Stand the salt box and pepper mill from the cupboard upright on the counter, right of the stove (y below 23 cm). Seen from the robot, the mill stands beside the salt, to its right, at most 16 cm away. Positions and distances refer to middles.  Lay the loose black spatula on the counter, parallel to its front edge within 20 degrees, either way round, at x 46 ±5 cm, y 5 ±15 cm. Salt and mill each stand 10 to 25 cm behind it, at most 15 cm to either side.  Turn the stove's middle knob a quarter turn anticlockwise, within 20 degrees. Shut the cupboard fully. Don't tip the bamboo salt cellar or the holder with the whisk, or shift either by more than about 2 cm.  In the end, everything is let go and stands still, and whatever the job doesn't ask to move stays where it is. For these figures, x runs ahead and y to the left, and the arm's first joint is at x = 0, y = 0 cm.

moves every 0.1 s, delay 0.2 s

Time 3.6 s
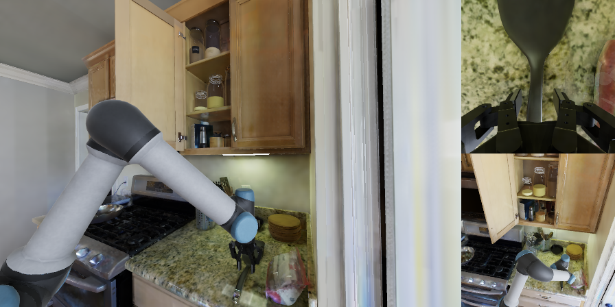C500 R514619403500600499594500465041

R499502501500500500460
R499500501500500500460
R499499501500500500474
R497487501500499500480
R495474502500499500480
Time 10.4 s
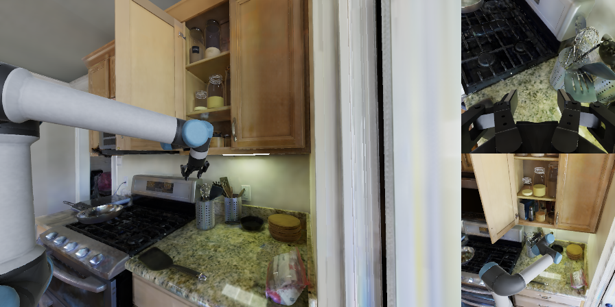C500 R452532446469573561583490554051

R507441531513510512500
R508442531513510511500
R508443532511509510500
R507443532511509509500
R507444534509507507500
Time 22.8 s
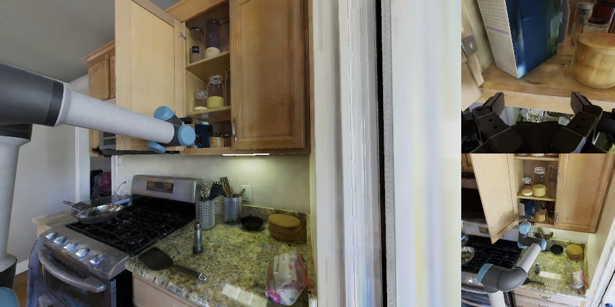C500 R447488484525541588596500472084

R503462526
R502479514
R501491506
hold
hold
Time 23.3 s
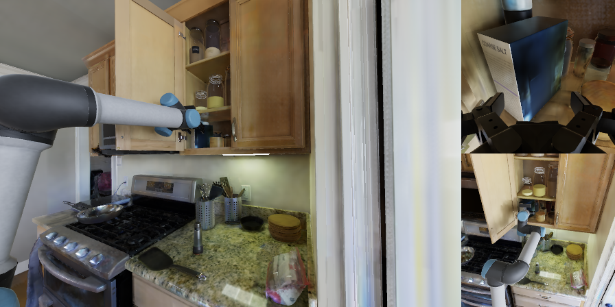C500 R448471495526541588596500472084

hold
R501502504
R503504509
R504506513
R504505514
R506505511
R508504508
R512502502
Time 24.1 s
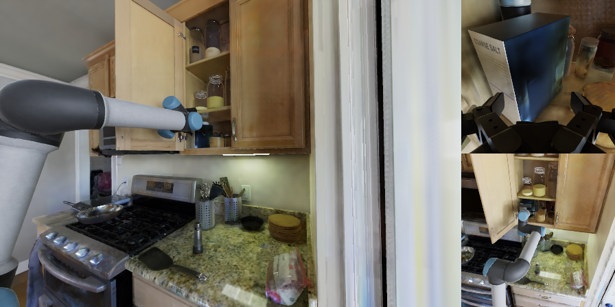C500 R450473499526541587596500472084

R514500499
R517499497
R517499497
R517499497
R517500497
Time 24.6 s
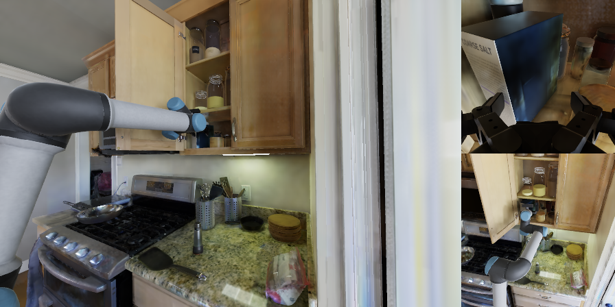C500 R455474500526541588596500472084

R518500498
R518500498
R518500499
R518501499
R518501500
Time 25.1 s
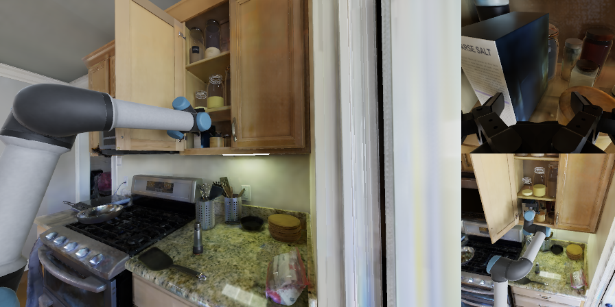C500 R461474499526541588596500472084

R518500500
R503492501502502499500
R488484502504504498500
R471473504507506497500
R464466505509507497500
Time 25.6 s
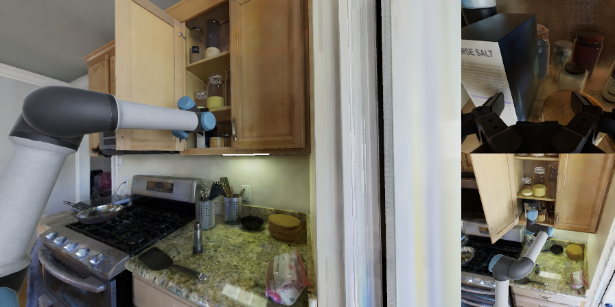C500 R465472499528539588595500470084

R465466504509506497500
R470470503508505497500
R484482500505502498500
R492489499503501499500
R500496498
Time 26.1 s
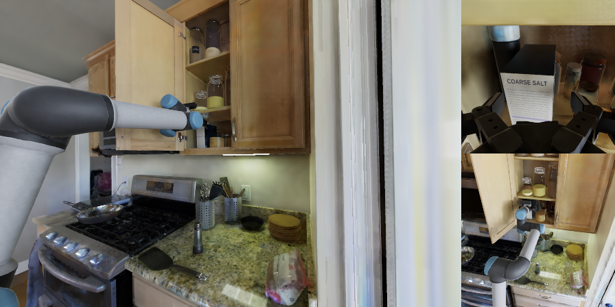C500 R453461501537528589592500462084

R499497499
R500497499
R500497499
R500498499
hold
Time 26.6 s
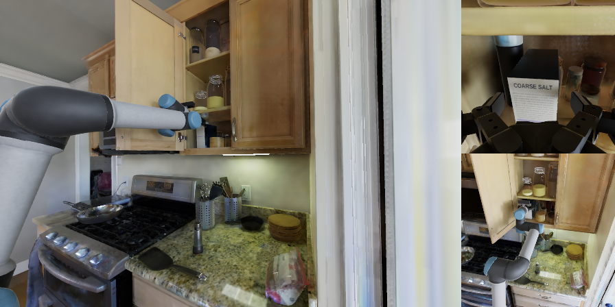C500 R452460501537527589592500461084

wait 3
R501503503
R502507507500501500500
R503510511
R503511512
R504510513
R504509514500501500500
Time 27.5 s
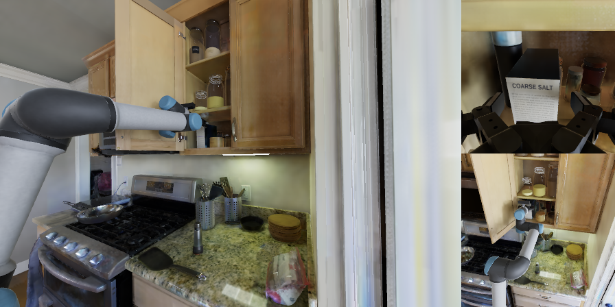C500 R452461503538526589592500461084

R505508515
R505508515
R505508515
R505509515
R505509515
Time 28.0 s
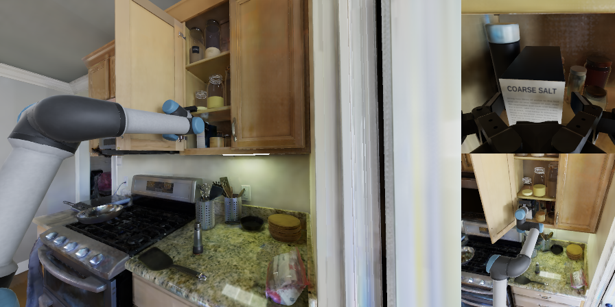C500 R455464509539526588592500460084

R505509515
R503507511
R502506509
R502505507
R501505506499500500460
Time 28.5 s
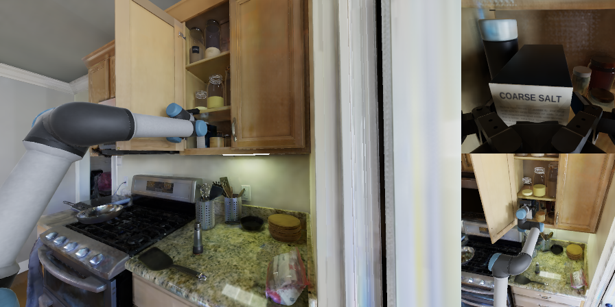C500 R457466514539526588592500460084

R500504504499500501460
R500504503499500501460
R500503503500500500460
R500504503500500500460
R500503502500500500460
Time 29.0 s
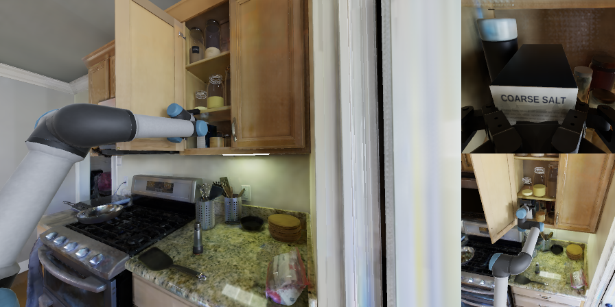C500 R457466515539526588591500460063

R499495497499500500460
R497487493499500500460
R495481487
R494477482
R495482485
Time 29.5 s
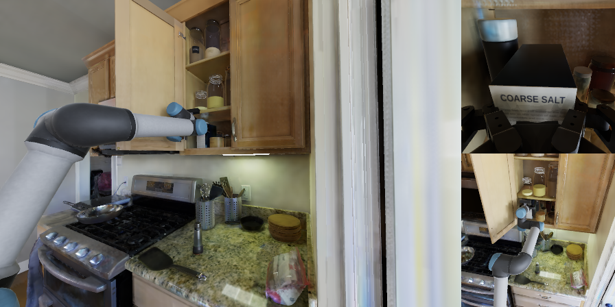C500 R457465514539527588591500460062

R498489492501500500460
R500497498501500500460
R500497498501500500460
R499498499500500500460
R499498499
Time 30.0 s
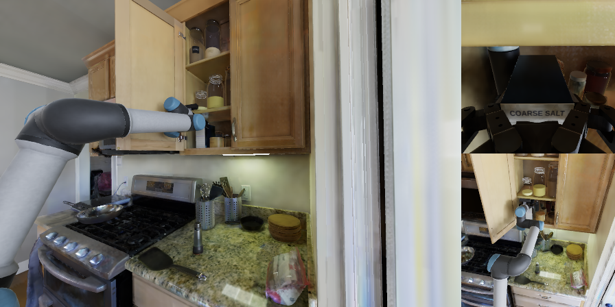C500 R455460510539526588591500459067

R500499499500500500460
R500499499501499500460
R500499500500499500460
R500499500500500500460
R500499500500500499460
